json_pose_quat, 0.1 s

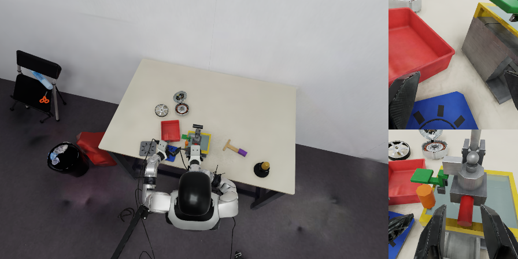R 322 15 126, 95 5 -31, 5 -100 -1, 37. L 361 137 59, 77 -56 -30, -52 -83 22, 82. Camera -149 8 1193, 48 1 -88, 6 -100 2
{"right": {"position": [0.322, 0.015, 0.126], "rotation": [0.018, -0.808, -0.018, -0.589], "gripper": 0.037}, "left": {"position": [0.361, 0.137, 0.059], "rotation": [0.248, 0.790, -0.160, 0.538], "gripper": 0.082}}

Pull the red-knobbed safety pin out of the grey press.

{"right": {"position": [0.334, 0.013, 0.110], "rotation": [-0.020, -0.809, 0.032, -0.586], "gripper": 0.036}}
